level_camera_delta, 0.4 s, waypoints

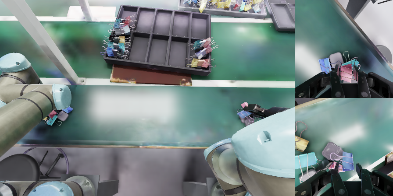R 463 709 267, -20 85 49, -87 -39 32, 47. L -442 720 263, -9 98 -18, -70 -19 -69, 41. Camera 777, 0 90 43, 100 0 0

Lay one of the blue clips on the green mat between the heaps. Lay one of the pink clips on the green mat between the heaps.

R498504503500500500501 L499506498500500500501
